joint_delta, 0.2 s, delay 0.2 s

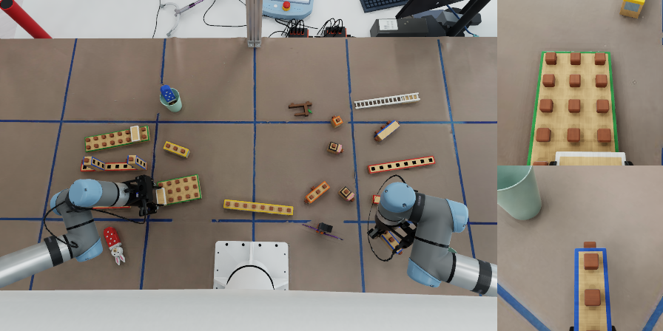R joints 20 -105 129 -89 114 -147, 166 -450 64, -27 -22 -94, -60 80 -1, 32. L joints -26 -81 -105 -153 -107 -1, 285 343 41, 8 -41 -91, -98 -20 1, 63. Camera 143 -10 1103, 24 2 -97, 1 -100 -2

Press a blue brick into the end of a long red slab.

R547552516314432679468 L497496497519492508460
